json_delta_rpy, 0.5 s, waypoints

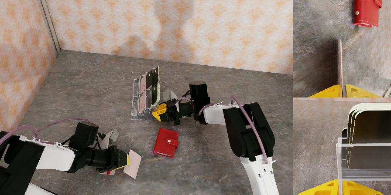R 436 72 44, -15 97 -20, 99 15 1, 2. L 222 139 38, 29 -76 -58, -3 -62 78, 5. Camera -193 -1 868, 64 11 -76, 17 -99 0

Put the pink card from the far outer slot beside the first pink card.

{"right": {"position": {"x": 0.2, "y": 0.0, "z": 0.0}, "grip": 0.00}, "left": {"position": {"x": 0.6, "y": 19.0, "z": 7.3}, "rotation": {"roll": -0.2, "pitch": 0.1, "yaw": -0.1}, "grip": 0.16}}
